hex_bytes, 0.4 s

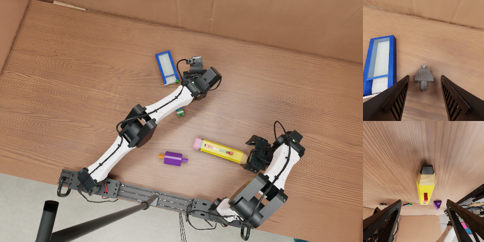R 244 1085 135, -45 88 14, -30 0 -95, 85. L 48 1132 492, -8 71 70, 99 1 11, 57. Camera 1172, 0 97 24, 100 0 0

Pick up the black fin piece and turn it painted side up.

80080080080080080021A83780892580D8057F076B
